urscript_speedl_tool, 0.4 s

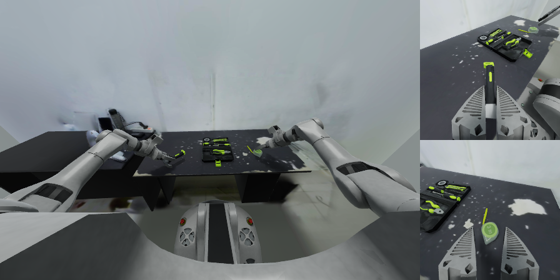R 372 537 705, -22 76 61, 94 0 34, 86. L -272 539 604, 46 77 45, 71 0 -71, 30. Base. Camera 615, -1 55 84, 100 2 0

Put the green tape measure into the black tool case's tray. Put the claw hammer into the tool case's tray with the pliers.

speedl(in_tool([-0.033, 0.002, 0.043, 0.01, -0.01, 0.02]), a=5) # right
rq_move(42) # right
speedl(in_tool([0.000, 0.000, 0.000, 0.00, 0.00, 0.00]), a=5) # left
rq_move(255) # left
set_base([0.000, 0.000, 0.000])
